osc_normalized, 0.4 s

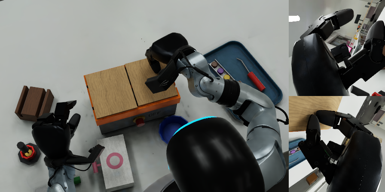R 340 -84 128, 3 0 -100, 92 38 2, 0, tips 14 85 126, 15 87 126, -36 41 63. L 321 161 131, 76 -55 -35, -37 9 -93, 36, tips 3 -67 130, 2 -108 132, -41 -45 60. Camera -69 135 950, 40 -17 -90, -39 -92 0

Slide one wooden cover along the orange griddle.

[0.002, 0.174, 0.001, -0.005, 0.000, -0.016, 1.00, 0.000, 0.000, 0.000, 0.000, 0.000, 0.000, 0.000, 0.000, 0.000, 0.000, 0.000, 0.000, 0.000, 0.000, 0.000, 0.31, 0.000, 0.000, 0.000, 0.000, 0.000, 0.000, 0.000, 0.000, 0.000]
